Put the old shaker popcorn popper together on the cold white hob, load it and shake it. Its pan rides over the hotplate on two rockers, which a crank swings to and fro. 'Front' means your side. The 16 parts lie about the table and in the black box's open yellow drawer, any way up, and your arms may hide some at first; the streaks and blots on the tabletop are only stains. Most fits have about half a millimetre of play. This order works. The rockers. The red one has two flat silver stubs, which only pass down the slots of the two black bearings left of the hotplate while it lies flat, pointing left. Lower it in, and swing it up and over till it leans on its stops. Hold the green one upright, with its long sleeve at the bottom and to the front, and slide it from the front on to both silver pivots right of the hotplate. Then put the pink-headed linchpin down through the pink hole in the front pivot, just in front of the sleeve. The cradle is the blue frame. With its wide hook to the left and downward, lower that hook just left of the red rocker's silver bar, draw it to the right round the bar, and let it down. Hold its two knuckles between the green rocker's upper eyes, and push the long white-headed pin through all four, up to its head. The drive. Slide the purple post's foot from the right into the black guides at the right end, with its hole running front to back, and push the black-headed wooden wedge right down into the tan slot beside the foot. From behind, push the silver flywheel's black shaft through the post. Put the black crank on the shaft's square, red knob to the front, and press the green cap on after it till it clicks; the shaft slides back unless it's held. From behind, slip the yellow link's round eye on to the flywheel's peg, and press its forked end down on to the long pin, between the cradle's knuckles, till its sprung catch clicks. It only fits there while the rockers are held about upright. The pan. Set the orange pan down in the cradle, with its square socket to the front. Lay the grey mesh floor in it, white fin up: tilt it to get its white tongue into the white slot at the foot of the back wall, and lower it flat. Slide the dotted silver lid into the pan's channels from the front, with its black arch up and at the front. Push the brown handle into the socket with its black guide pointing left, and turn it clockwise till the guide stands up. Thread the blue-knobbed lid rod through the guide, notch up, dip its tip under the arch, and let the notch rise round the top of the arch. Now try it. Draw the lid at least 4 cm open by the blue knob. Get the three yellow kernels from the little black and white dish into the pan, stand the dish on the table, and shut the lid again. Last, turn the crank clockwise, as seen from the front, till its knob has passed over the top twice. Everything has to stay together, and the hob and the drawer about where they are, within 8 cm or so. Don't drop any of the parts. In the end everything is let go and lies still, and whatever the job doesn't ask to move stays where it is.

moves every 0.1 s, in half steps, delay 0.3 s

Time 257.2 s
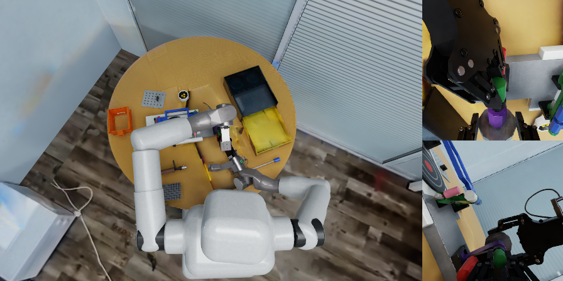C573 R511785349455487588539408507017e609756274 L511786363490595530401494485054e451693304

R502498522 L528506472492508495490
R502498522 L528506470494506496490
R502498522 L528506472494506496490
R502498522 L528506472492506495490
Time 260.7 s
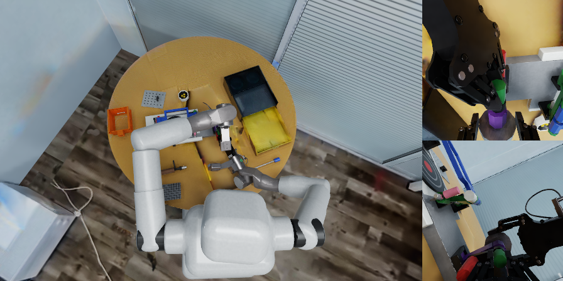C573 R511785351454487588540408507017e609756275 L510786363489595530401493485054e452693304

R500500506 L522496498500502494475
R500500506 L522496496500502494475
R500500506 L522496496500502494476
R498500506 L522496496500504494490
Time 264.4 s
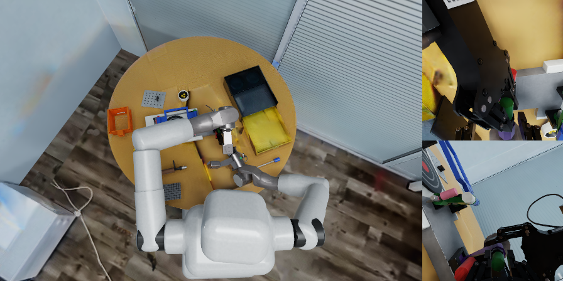C573 R510784353454486588540409506020e608756276 L515787358492596527401495488061e452693304

R504502504500502500484
R504502504
R504502504
R504502504
R504502504
R504502504
R504502504
R504502504
R504502504
R504502504
R504502504
R504502504
R504502504
R504502504
R502502500501498488490 L500482500
R500500498504496478490 L500464500
R502500498506494474490 L500456500498492496500
R500500498506496474490 L498462500496486494500
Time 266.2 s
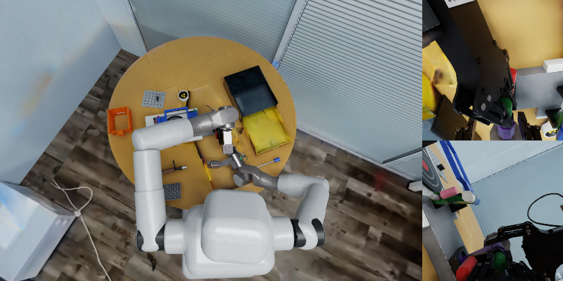C573 R510784353455486588540408506017e608756276 L515787359492596527401495488061e452693304

R502500498506498472490 L496472504494478494496e502476494
R500498498506500472490 L493482508495472492500e506478494
R502498500506500474490 L489488513497468492493
R500498500506500474490 L489494509495464490495
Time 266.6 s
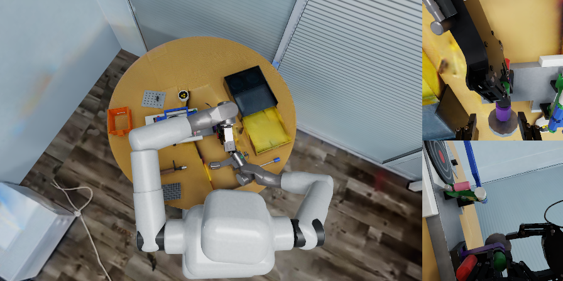C573 R510785353450492586521402504017e611751278 L515779358493597524402498481061e451690303

R502498500506500472490 L491496507493464489494
R500498500506500474490 L494498506491464487500
R500498500506498474490 L491498507491464487494e500494498
R500498498506498474490 L491496507493464489495e500490498
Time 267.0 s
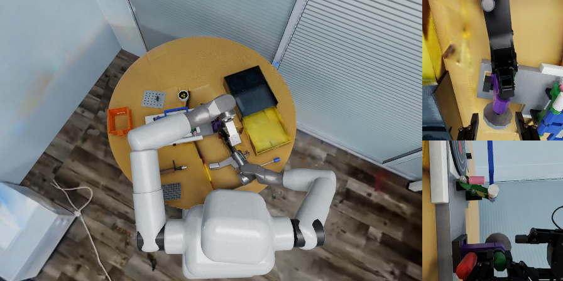C573 R510785353449499586502400500017e612747282 L513777360495598520409504458054e451688303

R500498498506500474490 L487494513495464492493
R500498500506500472490 L489496507493464489500
R498498500506498472490 L491498507493464489494
R498498500506498474490e495476518 L494498506491464489500
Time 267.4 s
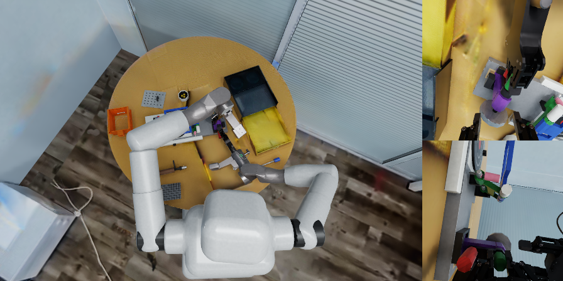C573 R511785353449506586483402496017e612741286 L512776362500599513423508436047e450688303

R498498498503500486490e500494504 L494498506491464487494e494496498
L491496507493464487500e492492497
L485494511495464492494
L489496509493464489500
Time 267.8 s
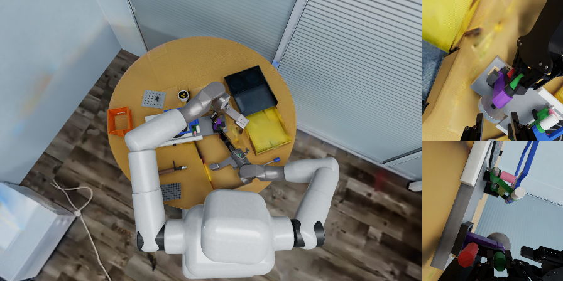C573 R511785353451512586465407493017e611736290 L512775363505600508443510418040e449689303

L493496508493464487494
L494498506491464487500
Re507510488 L494498506491464487500
Re507512486 L493498508493464487500
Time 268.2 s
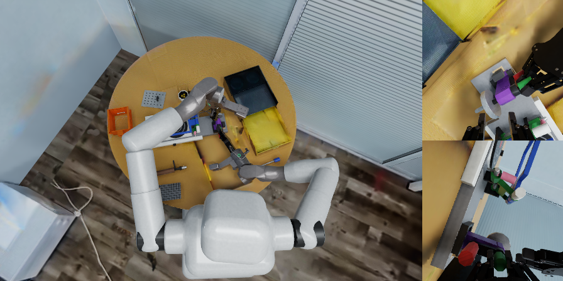C573 R510785353451512586465407493017e611736290 L510773365511599506467509406033e447689302

L493496508493464489500e486502497
L494496506491464489500e488502497
L491496507493466489500
L491496507493464487500
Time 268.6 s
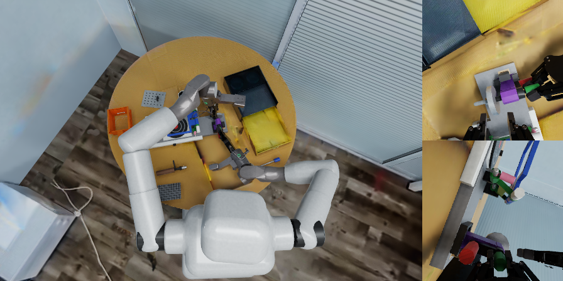C573 R510785353451512586465407493017e612738289 L509772366519598504493506400030e443691302

L496500500495480492500
Re505508492 L500504496
Re505508492 L502504496
L502502496
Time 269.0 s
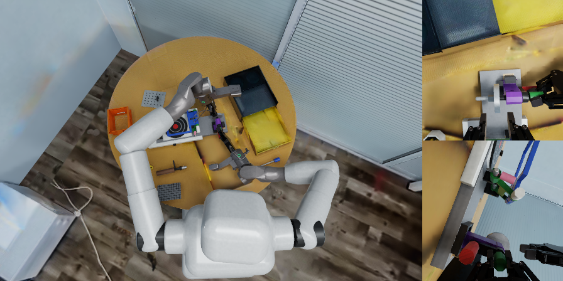C573 R510785353451512586465407493017e612738289 L507771368525597505518501402030e440692302

L502502496
L502502496
L500502496
L500502496
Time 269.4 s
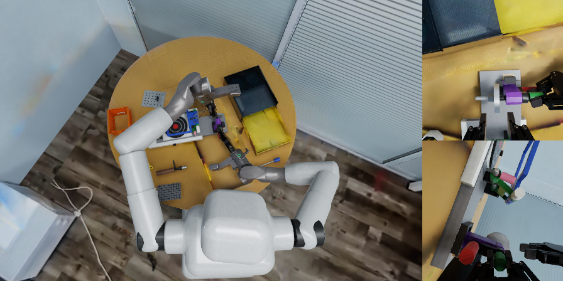C573 R510785353451512586465407493017e612739288 L507771368526596505519500402030e440693302

L500502496
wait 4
L506516500500500500493
L510528503500500500493
L510532503500500500495
L506518502
L504514502
L506514502
L506516502
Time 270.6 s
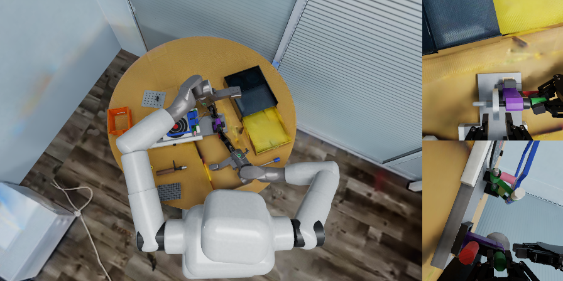C573 R510785353451512586465407493017e612739288 L509776368526596505518500402024e441696303

L506514502
L504514504500500500491
L504514502500500500491
L502510502500500500494
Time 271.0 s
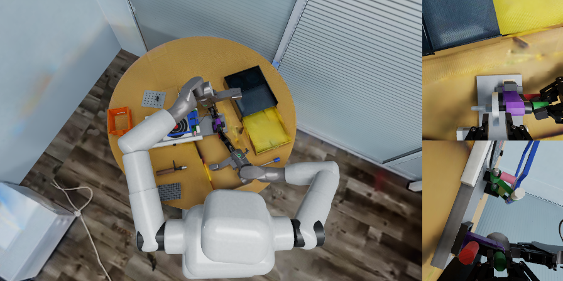C573 R510785353451512586465407493017e612739288 L510779368526596505519500402024e442697303

L502506502500500500484
L500502504500500500485
L500502502500500500491
L500502502500500500491
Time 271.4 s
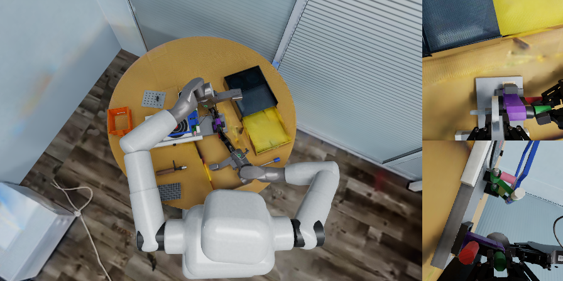C573 R510785353451512586465407493017e612739288 L510781368526596504518499402015e442699303

L500502502500500500491
hold
hold
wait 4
L498502500505500490491
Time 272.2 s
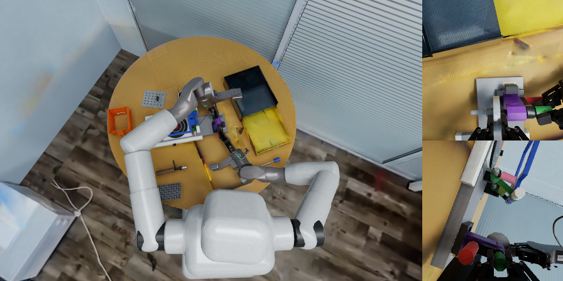C573 R511785353451512586465407493017e612739288 L510781368527596504519499402010e443699303

L496500500507498480491
L494500498508498474491
L496502496506500472491
L496502496506500472491
L496502494504500472491
Re505512488 L496502494504500478491
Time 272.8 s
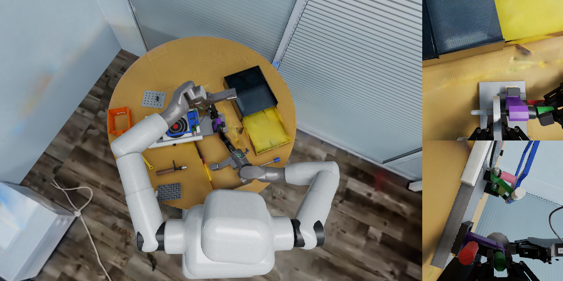C573 R511785353451512586465407493017e612739288 L510781369537592509519502402010e434702301

Re507514486 L499502492501500486491
L501502490500500494491
L503502488
R502498504 L503502484
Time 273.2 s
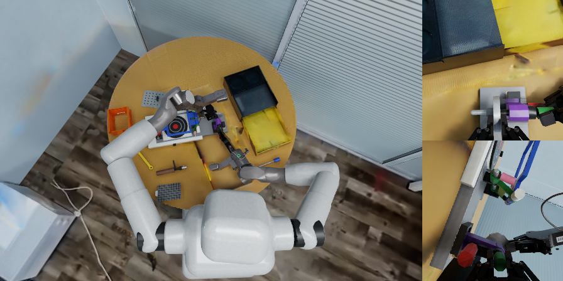C573 R510785353451512586464407492017e613740287 L509781369553584512520502402010e424707297

R500498506 L505502482
R500498506502498500490e505510488 L505502480
R498498504e505514486 L505502480
L507502482
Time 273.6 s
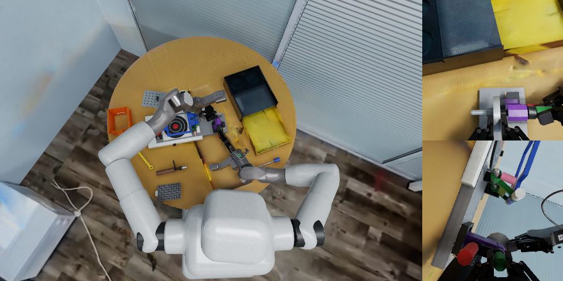C573 R510785353451512586465407493017e613741286 L509781368555582514521503402010e422708296

L507502484e496510498
L507502484e498510498
L507502484
L507502484
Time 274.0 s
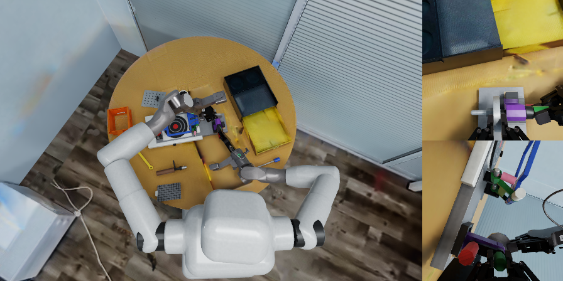C573 R510785353450511586465407492017e614742284 L509781367555582515521503402010e421708295

L507502484
L507502484
L507502484
L507502484
L507502484
L507502484
L507502484
L507502484
L507502484493504508491
R500496502 L509502485493504516491
R500496502 L509502485493502510491
R500496504 L507502484496502500491
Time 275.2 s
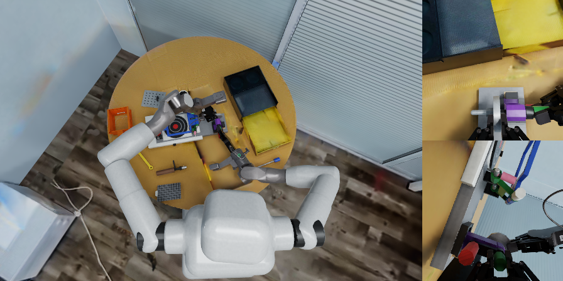C573 R510785353450511586465407492017e614742284 L509781367555582515521503402010e421709295

R498496502 L501502490501502488491
R498496502e503510490 L501502490503502480491
R498496502e503512488 L501502490501500480491
R500496500 L501502490501500484491
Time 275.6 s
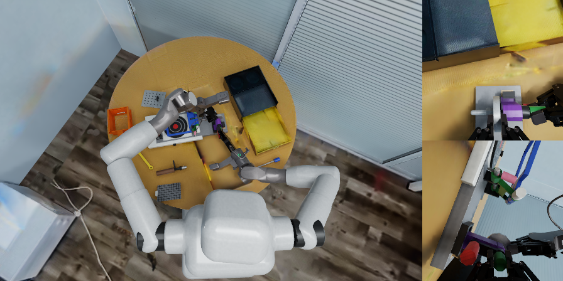C573 R510785353450512586465407492017e614742284 L510781366552585513520502402010e423708297

R500496500 L505502488498502500491
R498496500 L507502488495502514491
R498496502 L507500490497502512491
R498496502 L502500494
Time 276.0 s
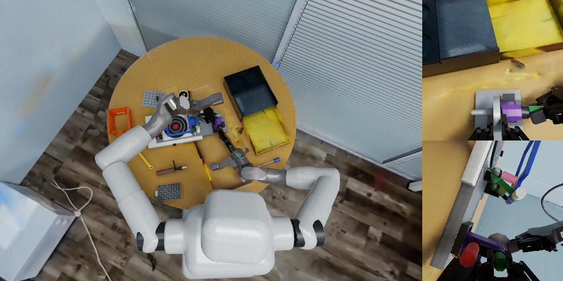C573 R510785353450512586465407492017e615744283 L509781366561578515521502402010e418711294

R498496500 L502502494
R498496500 L502502494
R498496502 L502502494
R498496502 L502502494
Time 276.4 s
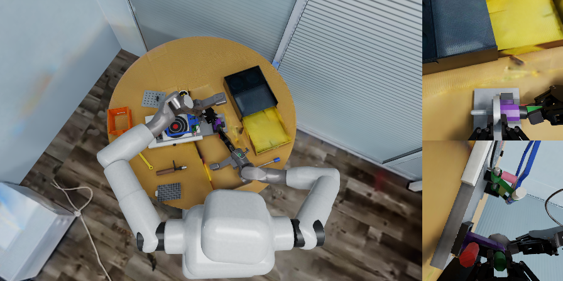C573 R510785353450512586465407492017e615744283 L509781365556582514521502402010e420710295

R498496500 L502502494
R498496500 L502502494
R498496502 L502500494
R498496502 L502500494
R498496500 L502502494
R498496500 L502502494
R498496502 L502502494
R498496502502500500514 L502502494498502500514
R498496502502500500509 L502500494498502500509
R498496502502500500507 L502500494498502500507
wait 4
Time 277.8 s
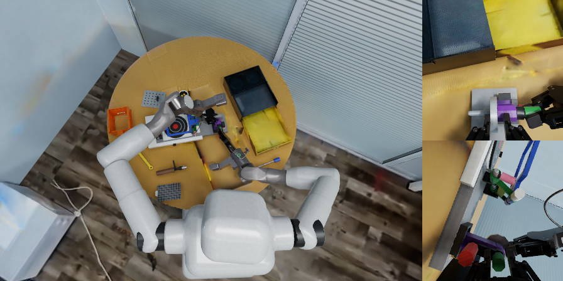C573 R510785353450511586465407492025e615744283 L510781364556582512519501402019e420709295

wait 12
R509496489 L494484500
R518494475 L488470499
R523496462 L476458496502500502500
R523500454 L468454494502502502500
R514502469e520506473 L451458487504510506500
R505504486e512510479 L437466482505514510500
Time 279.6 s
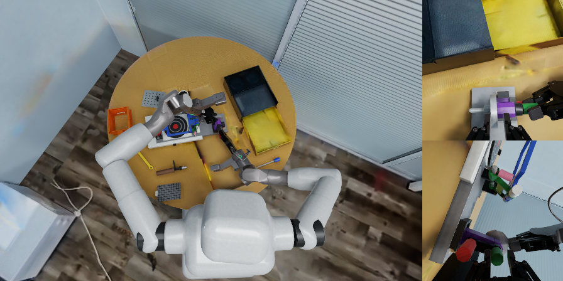C573 R512784351451510586465407491025e616743281 L508777363556582511519501402019e419708294

R500504496 L453480489505508508500
R500504494 L451490487505510508500
R498502496 L440498474505518512500
R498502496 L434496475505516512500e470494472
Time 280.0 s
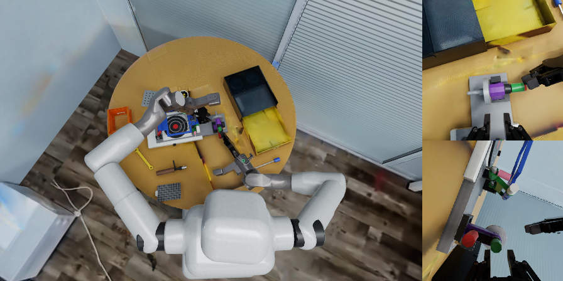C573 R515783347450510586464407490025e619743278 L501770360554584508511502401019e414702291

R498502496e503510486 L436500475505516510505e470498472
R498502496e505510484 L436502473505518510505
R502506494 L434506473505518512500
R500504496 L434508473505518512500
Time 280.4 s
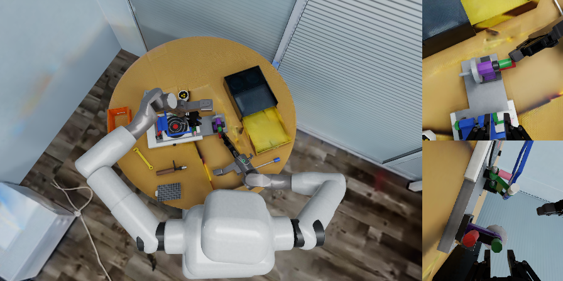C573 R515784347451510586464407491025e619744278 L490769355547588505500506400019e409699286

R500504496 L432512471505518512500
R500502496 L436512473503518512500
R498502496 L436514473503518510500
R498502496e503508488 L434516473505518510500
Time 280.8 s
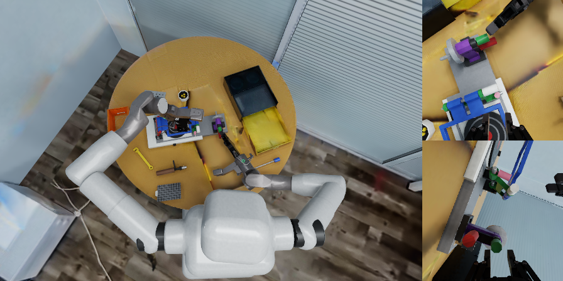C573 R515783346451510586465407491025e620745276 L476770348540592501483508402023e403698280

R498502496e503510486 L436518471505516512500
R502506496 L440520472505516512505e482484469
R500504496 L438522472505518510505e482484469
R500504496 L436522473505518510500
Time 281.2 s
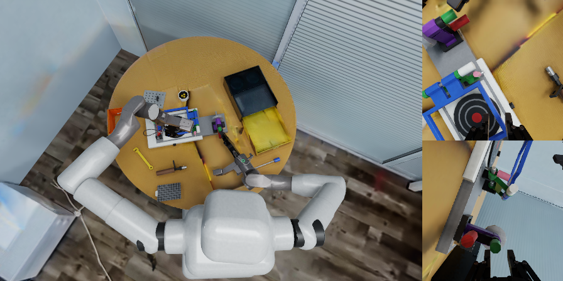C573 R514783347450510586465407490025e620746275 L463773341532595498468509406023e399697274

R500504496 L438524474503516510500
R500502496 L438526472503516512500
R500502496 L442526472503516510500
R498502496e503508488 L444530472503518510500
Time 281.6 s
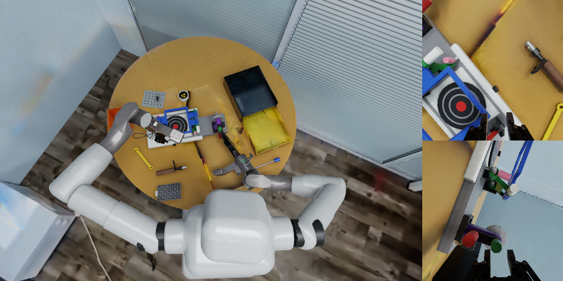C573 R515783346450510586465407491025e620746274 L453777336525597497456509410028e395695268

R498502496e503510486 L442532472505518510500e486498467
R500506496 L444532470503516508500e486496467
R502504496 L444532472503514510500
R500504496 L446536474503514510500
